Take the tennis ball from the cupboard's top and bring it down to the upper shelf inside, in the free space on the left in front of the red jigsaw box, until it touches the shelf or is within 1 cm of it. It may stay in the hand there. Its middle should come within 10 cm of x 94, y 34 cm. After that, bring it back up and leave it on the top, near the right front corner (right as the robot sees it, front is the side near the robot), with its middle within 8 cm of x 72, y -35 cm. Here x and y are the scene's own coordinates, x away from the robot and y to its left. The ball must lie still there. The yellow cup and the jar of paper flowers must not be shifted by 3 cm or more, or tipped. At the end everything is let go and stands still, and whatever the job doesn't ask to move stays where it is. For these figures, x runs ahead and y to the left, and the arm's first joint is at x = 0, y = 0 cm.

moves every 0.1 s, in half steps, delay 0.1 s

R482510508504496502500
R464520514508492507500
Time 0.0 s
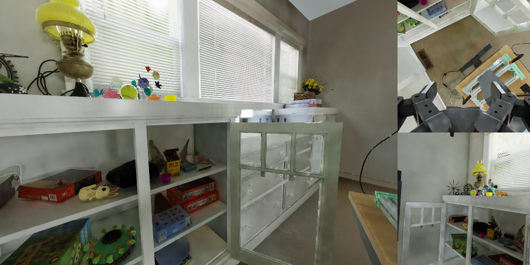C506 R552407352500600499598500520085

R429540529516486512500
R400558538523480517500
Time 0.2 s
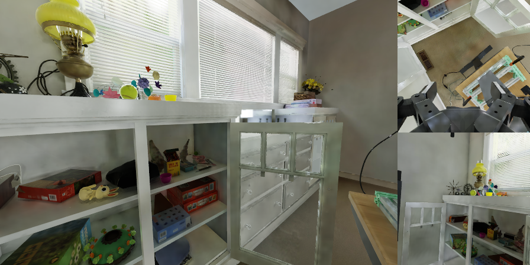C506 R550408353499600501598501521085

R369576549531474522500
R346588557537470525500
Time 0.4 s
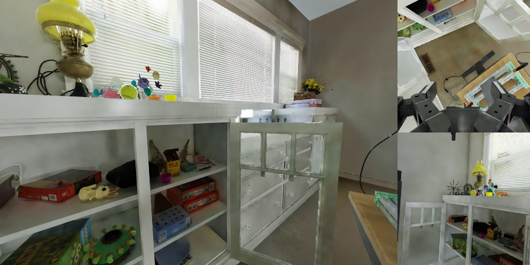C506 R545410356496600506597503525085

R332596561539468528500
R324600563542466529500
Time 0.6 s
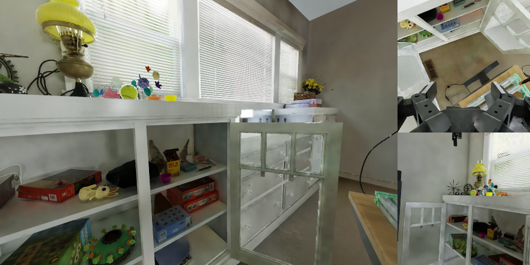C506 R536415359490599513595506531085

R320602563542464529500
R320604563542464529500
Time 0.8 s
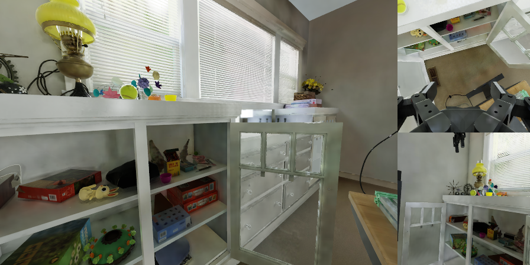C506 R525421364483596520592508538085

R320604563542464529500
R320604563544464528500
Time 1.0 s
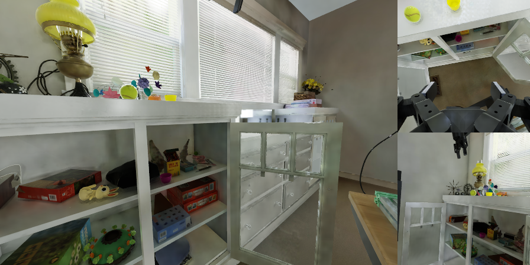C506 R514427368475593527588510546085

R320604563545464530500
R320604563545464530500
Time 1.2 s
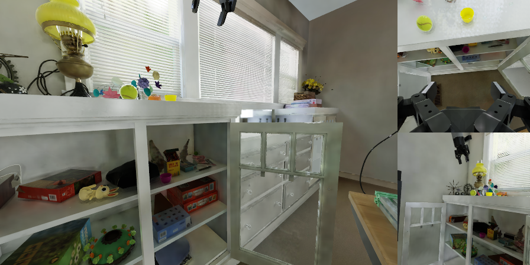C506 R503433373467588533584511553085

R320606563545464530500
R320606563545464530500
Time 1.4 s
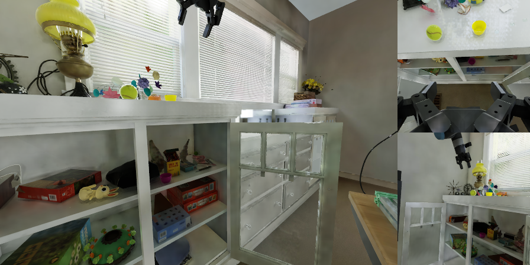C506 R492439377459582539579511560085

R320604563544464528500
R320604563544464528500
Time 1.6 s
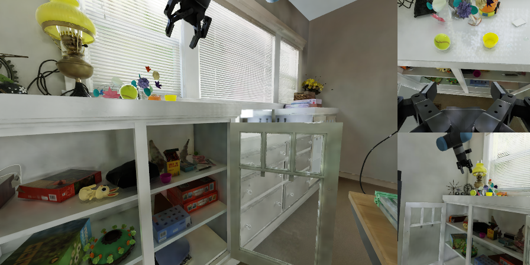C506 R481445381451576543574510567085

R325602560542464529500
R328598558541466527500
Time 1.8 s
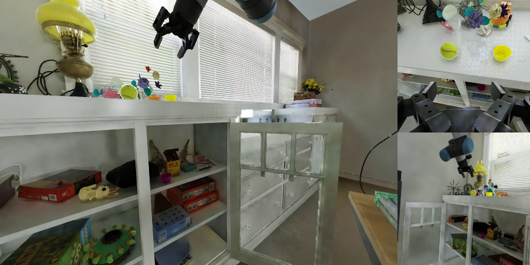C506 R470451386443568546568508573085

R351588550535470526500
R370576542531474522500
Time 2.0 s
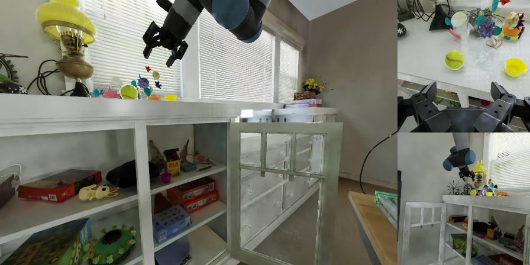C506 R459456390436561547562505578085

R410556528522482515500
R443538516514488508500
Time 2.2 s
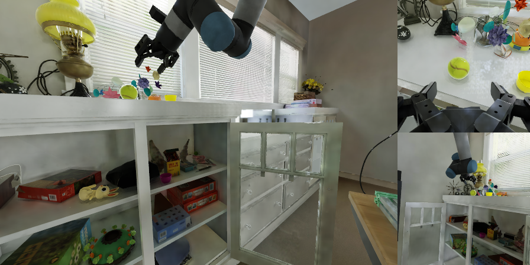C506 R451461393430554547557502582085

R469524506507492505500
R485514502
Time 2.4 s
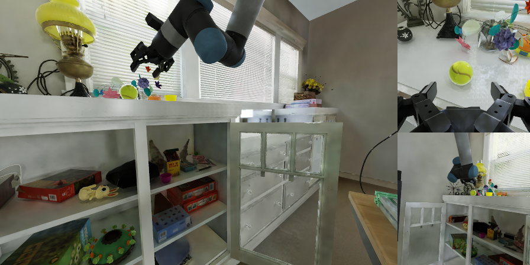C506 R447463394428551547555501584085

R492508498
R496506498
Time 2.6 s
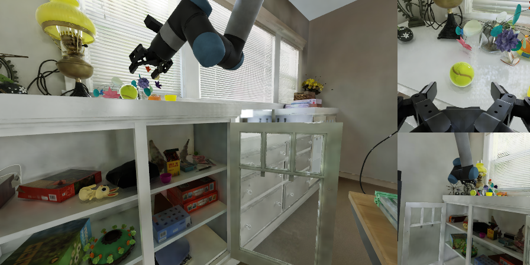C506 R446464394427550547554500584085

R499504498
hold
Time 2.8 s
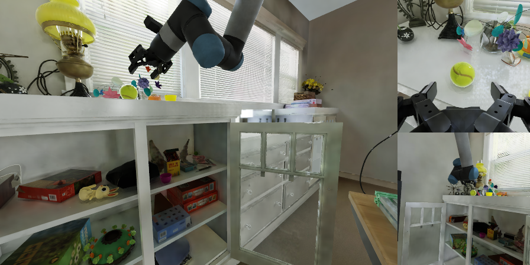C506 R445464394427550546554500584085

hold
hold
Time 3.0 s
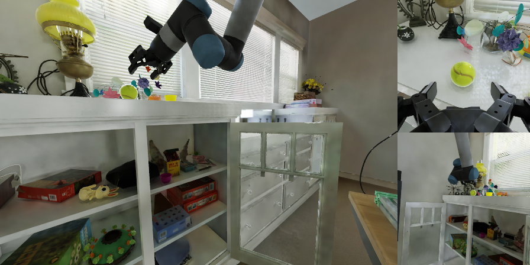C506 R445465394426550546553500585085

hold
R490512506
R477524513
R455544526
R436560537
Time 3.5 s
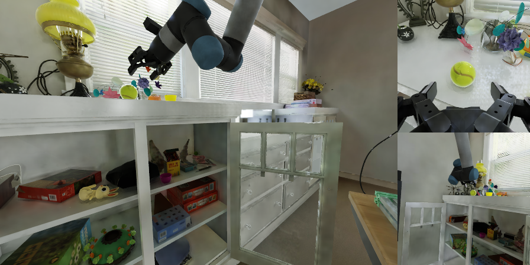C506 R444466395426550546553500585085

R420568545
R411570553
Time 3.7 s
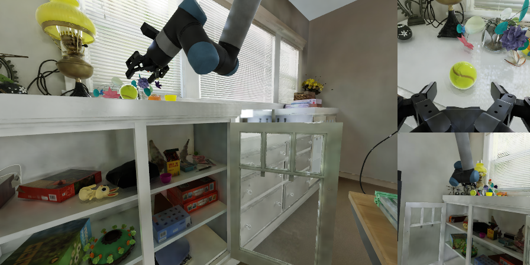C506 R441469397426550546553500585085

R418562549
R428554543
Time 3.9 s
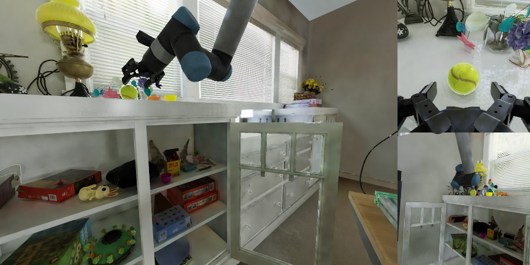C506 R435473400426550546553500585085

R447540532
R463528523
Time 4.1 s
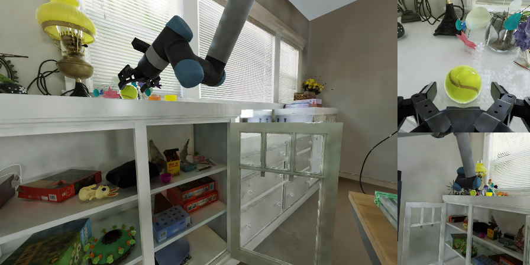C506 R431476402426550546553500585085

R476518514
R486510508
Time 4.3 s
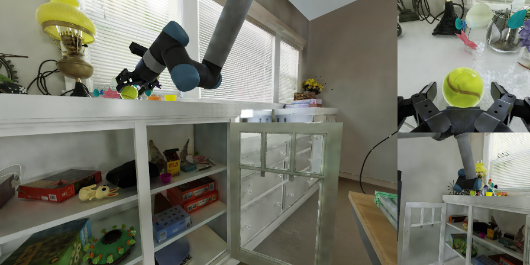C506 R428478404426550546553500585085

R491506505500502500460
R497504502500502500460
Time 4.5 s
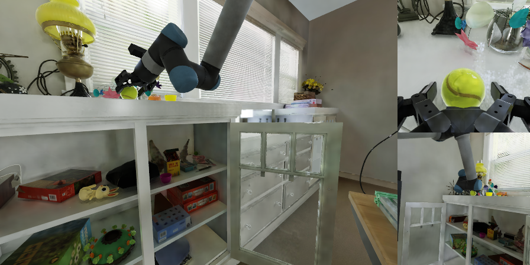C506 R427479405426550546553500585085

R498502501500502500460
hold
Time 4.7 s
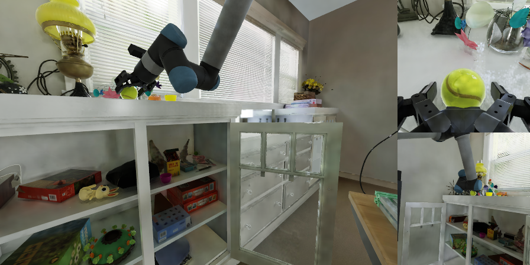C506 R427479405427550546554500584079

R498502501500500500460
R500500500500500500460
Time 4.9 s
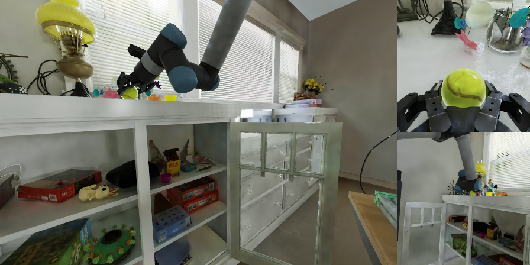C506 R427479405427550547554500584056

R500502500499500498460
R500502500499500498460
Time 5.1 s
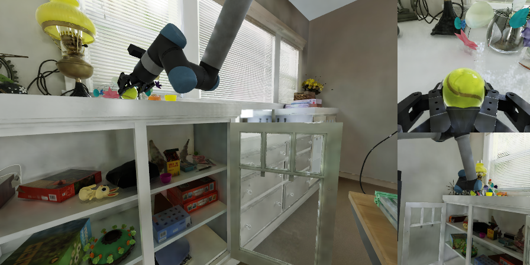C506 R427479405427549547554500584051

R500502500499500498460
R500500500500500500460
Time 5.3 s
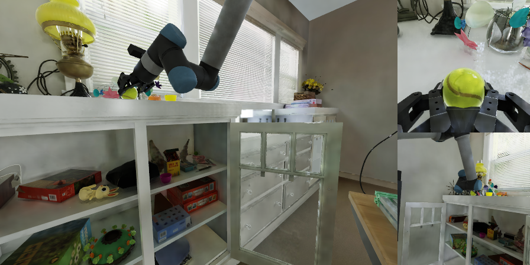C506 R427479405427550547554500584051

hold
hold
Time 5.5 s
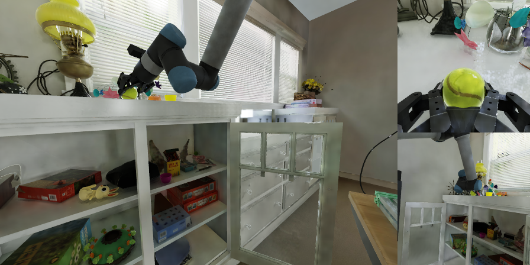C506 R427479405427550547554500584051

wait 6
R514490492
R525480483
R546460467
R562442451
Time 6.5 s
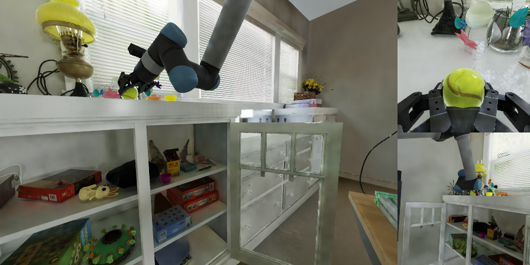C506 R428479404427550547554500584051

R581428420499498498490
R594420394
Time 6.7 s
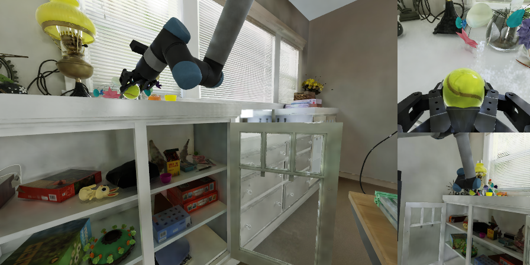C506 R431477401427550546554500584051

R601426362499494498490
R604432340499494498490
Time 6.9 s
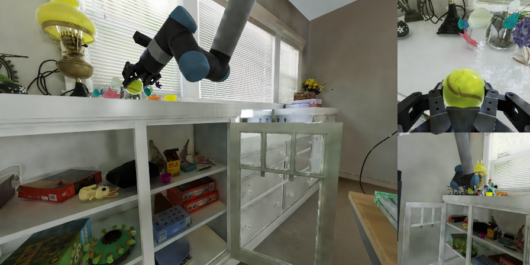C506 R437472395427551546553500584051

R593474328497490495490
R581514323497490490490
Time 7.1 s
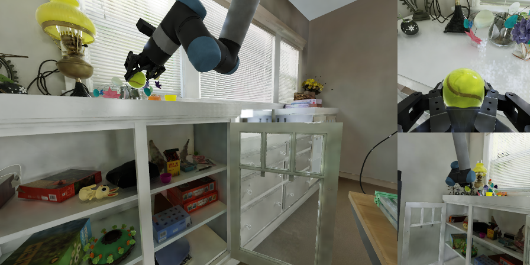C506 R443469386427552545552501585051

R550574345495488487490
R524620369494488485490
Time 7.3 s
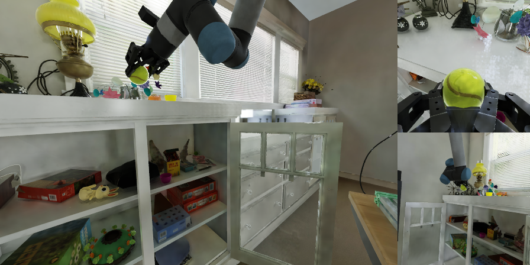C506 R448470375427554542550500586051

R498658403494488485490
R478684429493488483490
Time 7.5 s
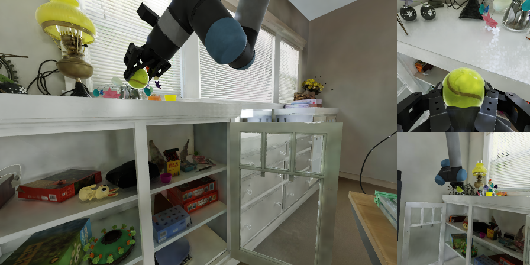C506 R450476367428557540548500588051

R466700448493488483490
R458706459493488483490
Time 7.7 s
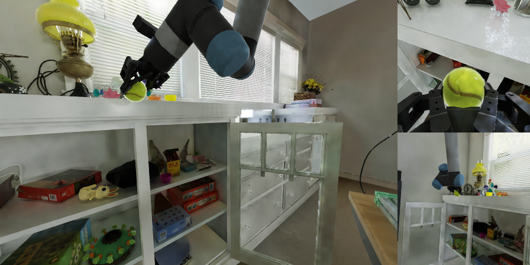C506 R449487362429560537546500589051

R455710466493488483490
R452712468493488483490
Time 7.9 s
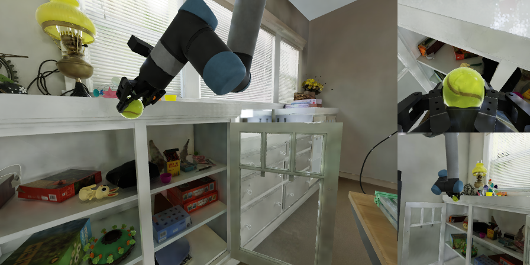C506 R447500359430563534544500590051

R452714468493488483490
R450714469493488483490
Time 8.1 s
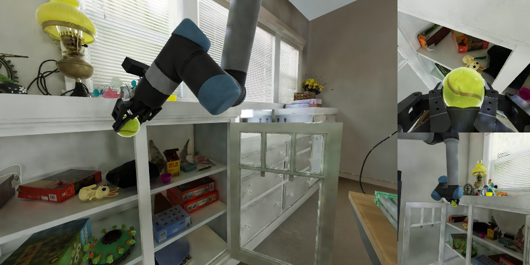C506 R444513358432566532542499591051

R443714473493490483490
R434712478493490483490
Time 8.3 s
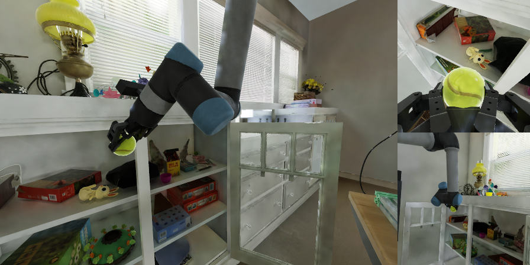C506 R441526356434569529540499592051

R414700491492490486490
R395690502492490486490
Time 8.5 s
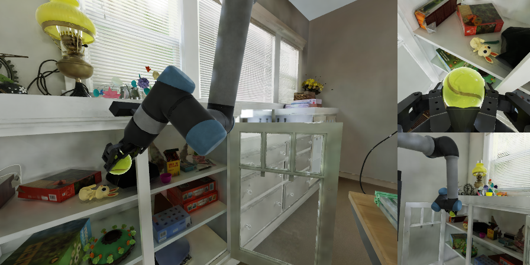C506 R438539354436572527538500593051

R369660524494492490490
R346634541495492491490
